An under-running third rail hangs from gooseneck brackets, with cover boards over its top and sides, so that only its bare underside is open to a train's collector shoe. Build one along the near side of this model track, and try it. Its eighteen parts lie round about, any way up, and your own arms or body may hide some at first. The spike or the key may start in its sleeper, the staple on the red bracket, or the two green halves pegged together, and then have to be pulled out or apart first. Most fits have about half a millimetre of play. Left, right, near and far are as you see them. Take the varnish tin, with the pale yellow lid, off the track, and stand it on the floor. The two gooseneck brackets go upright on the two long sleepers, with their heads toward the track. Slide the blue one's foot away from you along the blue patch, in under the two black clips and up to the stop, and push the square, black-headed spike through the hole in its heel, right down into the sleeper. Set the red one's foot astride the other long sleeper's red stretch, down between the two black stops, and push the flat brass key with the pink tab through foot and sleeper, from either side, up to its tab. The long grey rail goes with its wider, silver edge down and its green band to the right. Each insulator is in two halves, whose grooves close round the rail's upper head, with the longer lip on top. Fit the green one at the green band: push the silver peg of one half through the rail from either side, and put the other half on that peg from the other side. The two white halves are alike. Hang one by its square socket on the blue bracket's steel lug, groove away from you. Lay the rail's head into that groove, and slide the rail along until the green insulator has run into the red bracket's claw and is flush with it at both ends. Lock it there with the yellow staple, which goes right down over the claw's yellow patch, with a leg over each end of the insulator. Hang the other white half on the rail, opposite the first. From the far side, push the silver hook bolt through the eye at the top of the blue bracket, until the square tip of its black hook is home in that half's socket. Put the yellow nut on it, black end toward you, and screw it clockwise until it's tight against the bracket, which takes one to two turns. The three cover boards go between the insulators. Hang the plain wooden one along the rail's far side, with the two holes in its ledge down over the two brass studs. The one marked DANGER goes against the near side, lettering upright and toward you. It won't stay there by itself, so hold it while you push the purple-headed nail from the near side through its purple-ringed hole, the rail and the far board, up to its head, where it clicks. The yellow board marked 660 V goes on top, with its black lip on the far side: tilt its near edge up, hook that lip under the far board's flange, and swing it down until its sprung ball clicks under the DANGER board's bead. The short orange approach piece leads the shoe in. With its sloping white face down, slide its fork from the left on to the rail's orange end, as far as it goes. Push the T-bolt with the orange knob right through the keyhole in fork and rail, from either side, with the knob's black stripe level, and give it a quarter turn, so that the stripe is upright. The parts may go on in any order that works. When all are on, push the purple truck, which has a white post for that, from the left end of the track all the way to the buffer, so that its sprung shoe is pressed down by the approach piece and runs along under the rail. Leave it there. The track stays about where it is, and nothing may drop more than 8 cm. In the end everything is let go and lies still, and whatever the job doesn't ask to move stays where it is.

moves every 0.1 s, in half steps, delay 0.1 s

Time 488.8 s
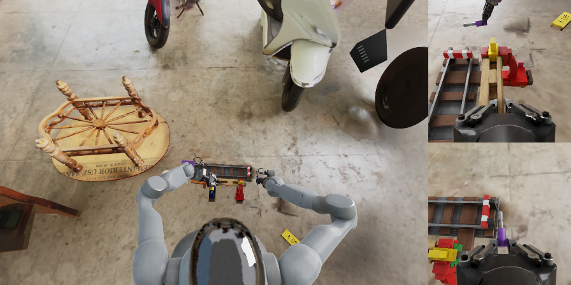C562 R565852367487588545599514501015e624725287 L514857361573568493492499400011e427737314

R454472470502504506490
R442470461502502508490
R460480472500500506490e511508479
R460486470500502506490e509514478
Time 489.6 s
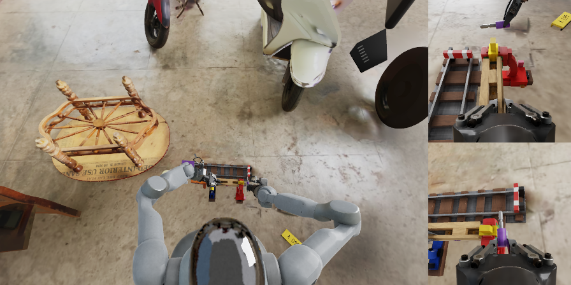C562 R546843354481586548597523498015e627727282 L514857361573568493492499400011e427737314

R450494465502504506490
R435496453502502508490
R452496468502500508490e495522490
R456502468502500506490e493526488
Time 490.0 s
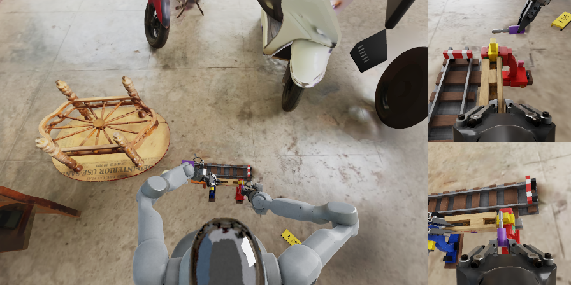C562 R536842347478584550596528496015e625731281 L514857361573568493492499400011e427737314

R450504469502504506490
R434506457503502510490
R452502470502500508490
R460518470500500506490
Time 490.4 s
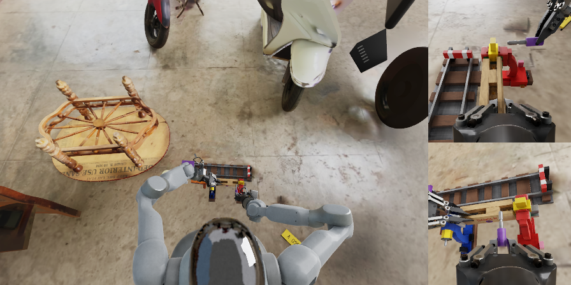C562 R526843340475582552594533494015e623736281 L514857361573568493492499400011e427737314

R456530470502502506490
R446540459500502506490
R462530472e478540491
R475540483502500502490e479540487
